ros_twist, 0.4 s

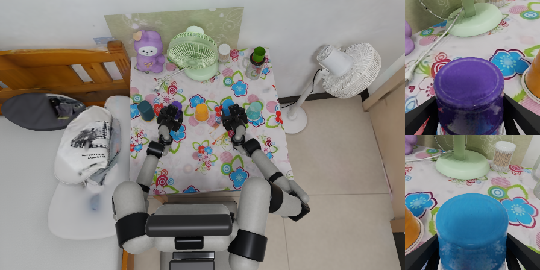R 529 -147 80, 90 30 -32, 34 -94 8, 63. L 531 101 66, 87 -31 -37, -40 -90 -19, 62. Camera -20 -35 1237, 34 1 -94, -1 -100 -1

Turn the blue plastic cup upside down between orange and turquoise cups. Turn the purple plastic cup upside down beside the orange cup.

right_twist: {linear: {x: 0.009, y: 0.000, z: -0.023}, angular: {x: 0.25, y: -0.16, z: -0.16}}
right_gripper: {position: 0.061}
left_twist: {linear: {x: 0.003, y: 0.005, z: -0.015}, angular: {x: -0.32, y: -0.19, z: 0.22}}
left_gripper: {position: 0.060}
